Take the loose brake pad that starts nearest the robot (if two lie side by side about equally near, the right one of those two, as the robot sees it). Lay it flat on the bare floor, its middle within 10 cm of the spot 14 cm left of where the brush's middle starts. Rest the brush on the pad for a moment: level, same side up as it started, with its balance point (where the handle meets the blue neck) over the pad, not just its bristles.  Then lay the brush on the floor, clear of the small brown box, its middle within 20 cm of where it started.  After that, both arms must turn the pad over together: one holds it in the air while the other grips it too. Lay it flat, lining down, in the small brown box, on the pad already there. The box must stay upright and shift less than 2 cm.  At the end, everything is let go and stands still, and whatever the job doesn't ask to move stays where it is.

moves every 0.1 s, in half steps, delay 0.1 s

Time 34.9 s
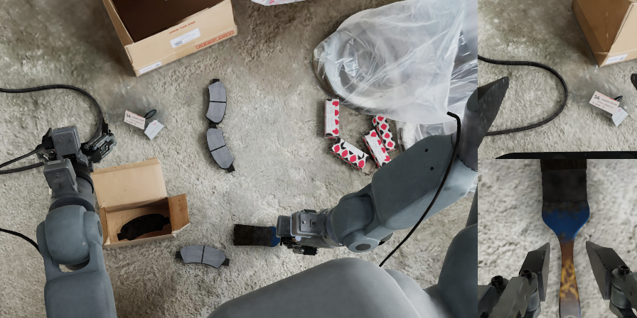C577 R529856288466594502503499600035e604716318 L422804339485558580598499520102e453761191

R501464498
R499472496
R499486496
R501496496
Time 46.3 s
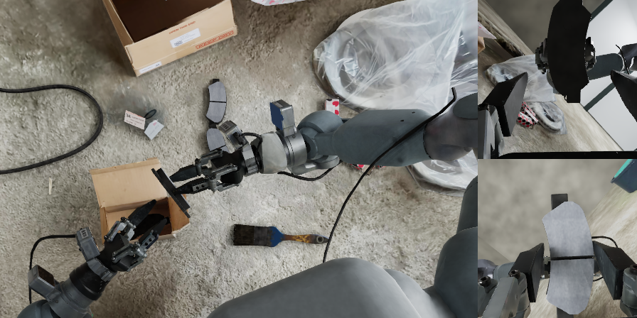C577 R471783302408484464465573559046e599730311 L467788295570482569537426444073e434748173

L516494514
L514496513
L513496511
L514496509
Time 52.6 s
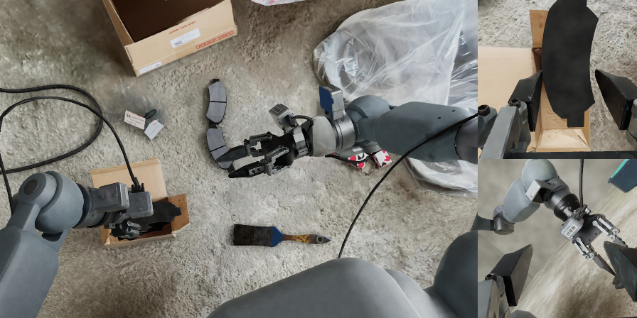C577 R494787311408484464465573559067e608729306 L458822296538592506516500401047e401731208

L496500505
L494500504
L494500504
L496500505
L497500503
L497500503
L497500503
L497500503
L497500503
L497500503
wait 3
L492512499
L484526499501500503490
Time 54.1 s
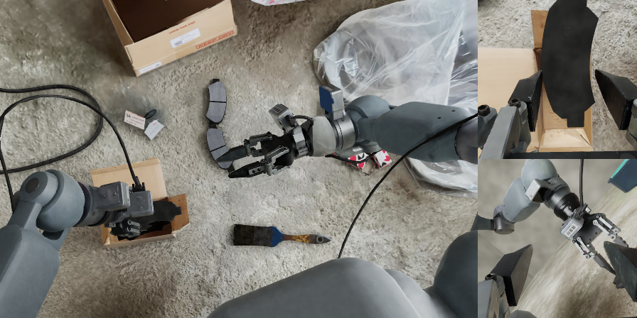C577 R494787311408484464465573559067e608729306 L457822297537592506515501401047e401731208

L473544497498502506490
L471556492497502508490
L467556493497500509490
L465552492496500511490
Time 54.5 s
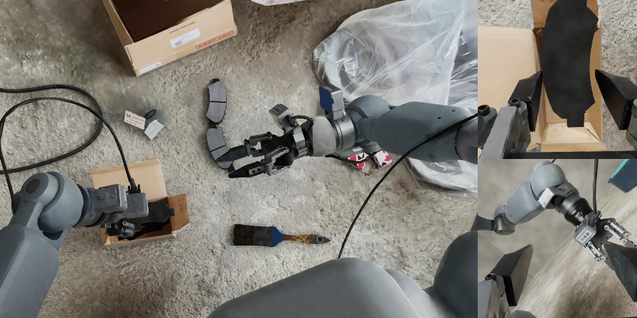C577 R494787311408484464465573559067e608729306 L452830297533594506514502401047e402732209

L475544492497500514490
L480536495497500514490
L491528495497500514490
L492522497497500514490
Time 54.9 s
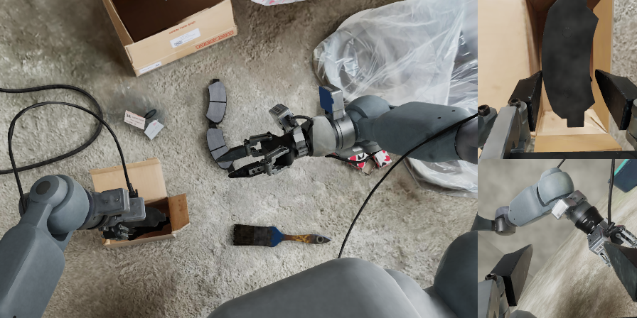C577 R494787311408484464465573559067e608729306 L447839296524597504514501401047e404734211

L499516497497500514490
L499514497498500512490
L501514496498502512490
L501512498498500512490
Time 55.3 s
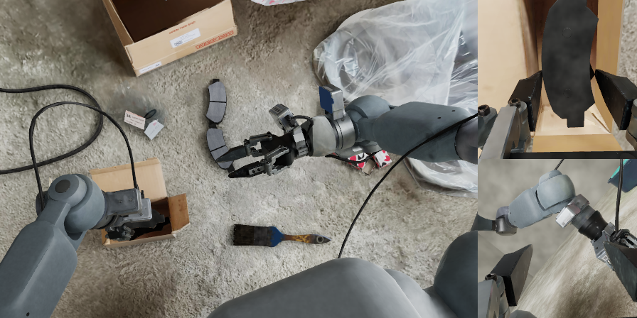C577 R494787311408484464465573559067e608729306 L446842296514599503514501401047e405736214

L504510499498500512490
L503512499498500512490
L503512499497500509490
L501512498496500511490
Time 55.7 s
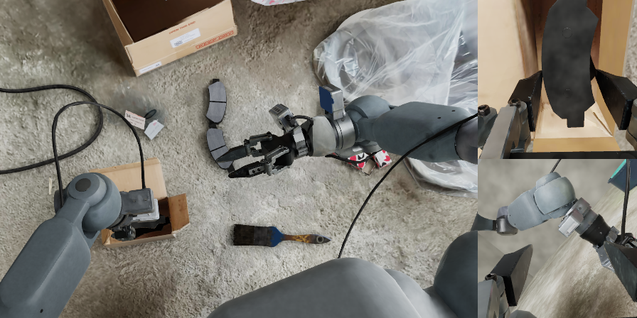C577 R494787311408484464465573559067e608729306 L446845296506600502514501401047e407738217

L497514497498500512490e519518506
L501516496499500508490e521520501
L503512492499500504490
L499512496499500504490
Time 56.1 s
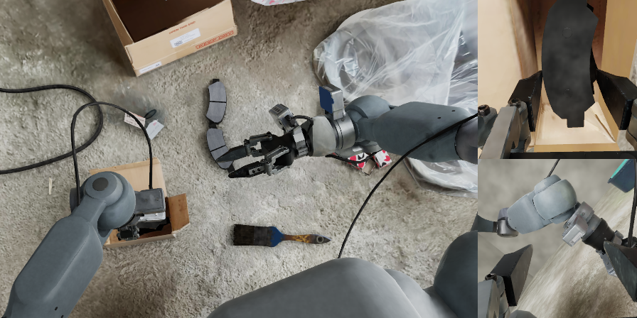C577 R494787311408484464465573559067e608729306 L446847296499600501513501401047e410740218

L499514497498500506490
L501512498
L499504497499498502514e510510495
L496500499e507508492
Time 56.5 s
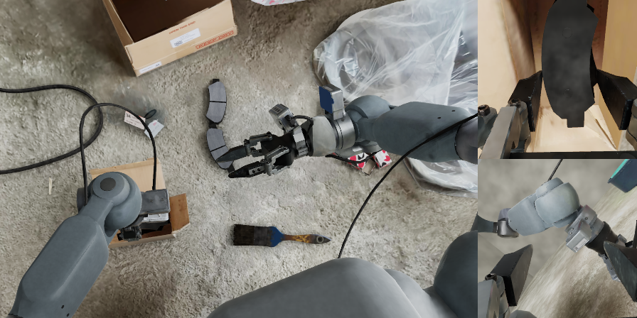C577 R494787311408484464465573559067e608729306 L446849296496600501513501401048e411742219

L501502498
L500502500500500500494
L500502500500500500494
hold
